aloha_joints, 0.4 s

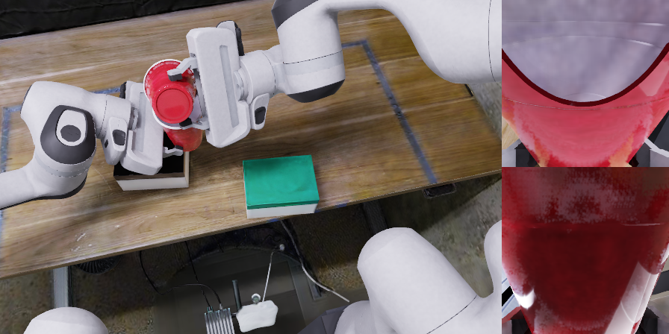R joints 108 -45 -95 -137 64 112 34, 407 21 361, -28 94 20, -57 1 -82, 68. L joints 70 68 -75 -136 10 146 138, 470 49 168, -14 -85 -50, -99 17 0, 66. Camera -3 0 882, 45 -11 -89, -23 -97 0
[1.225, 1.183, -1.304, -2.380, 0.179, 2.556, 2.402, 0.85, 1.893, -0.784, -1.658, -2.394, 1.124, 1.955, 0.588, 0.87]

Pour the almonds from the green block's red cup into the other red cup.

[1.225, 1.183, -1.304, -2.380, 0.179, 2.556, 2.402, 0.79, 1.898, -0.787, -1.663, -2.390, 1.118, 1.960, 0.586, 0.82]
